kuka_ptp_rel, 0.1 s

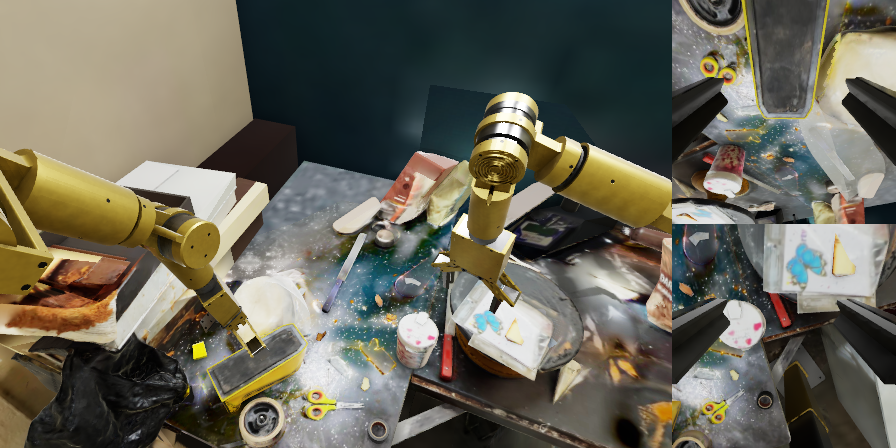R joints 17 81 6 -64 84 112 104, 456 -221 270, 23 -19 -95, -60 -80 1, 81. L joints -67 109 -113 114 -20 24 -155, 416 206 167, 16 -21 -97, 80 60 0, 89. Camera -28 28 879, 75 2 -66, 3 -100 0

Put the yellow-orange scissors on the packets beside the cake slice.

R: PTP_REL {A1 -1.88, A2 1.44, A3 1.58, A4 1.70, A5 -2.30, A6 -0.69, A7 -4.38}
R: GRIP(82.0)
L: GRIP(91.0)
